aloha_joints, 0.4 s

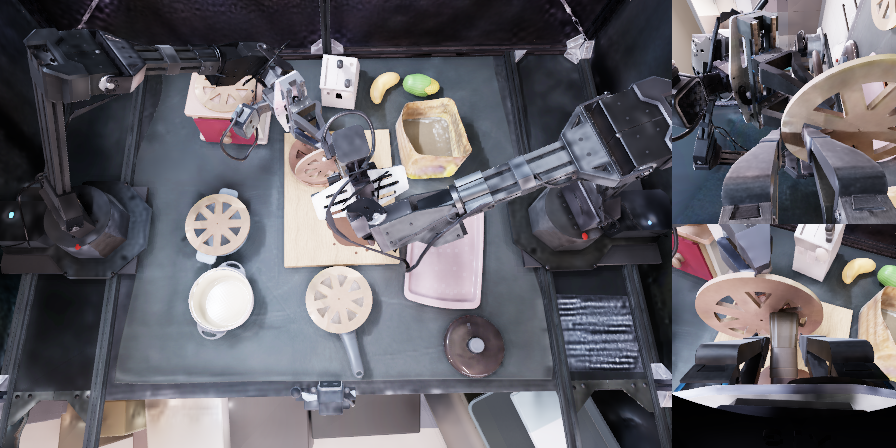R joints 15 12 8 -51 77 102, 46 -36 168, 72 19 -66, 31 -95 6, 24. L joints 38 30 7 -87 94 -144, 84 0 201, -85 -53 1, -1 0 -100, 16. Camera -282 -15 874, 32 0 -95, -2 -100 -1
[0.668, 0.516, 0.129, -1.521, 1.635, -2.510, 0.26, 0.254, 0.211, 0.135, -0.886, 1.341, 1.780, 0.41]

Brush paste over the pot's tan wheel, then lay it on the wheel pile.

[0.663, 0.517, 0.128, -1.520, 1.637, -2.509, 0.00, 0.252, 0.252, 0.159, -0.886, 1.351, 1.782, 0.00]
